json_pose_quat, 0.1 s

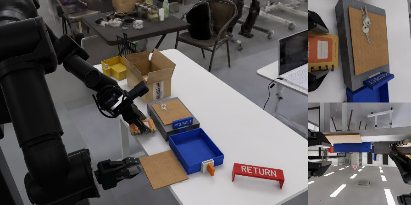R 259 -234 53, 100 -5 1, -1 0 100, 31. L 389 -16 26, 63 -11 -77, -18 -98 0, 77. Camera 39 -869 761, 34 75 -56, 91 -42 0
{"right": {"position": [0.259, -0.234, 0.053], "rotation": [0.514, 0.511, 0.485, 0.489], "gripper": 0.031}, "left": {"position": [0.389, -0.016, 0.026], "rotation": [0.029, 0.937, -0.085, 0.336], "gripper": 0.077}}

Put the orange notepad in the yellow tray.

{"right": {"position": [0.259, -0.233, 0.053], "gripper": 0.030}, "left": {"position": [0.385, -0.015, 0.071], "rotation": [0.031, 0.936, -0.085, 0.339], "gripper": 0.059}}
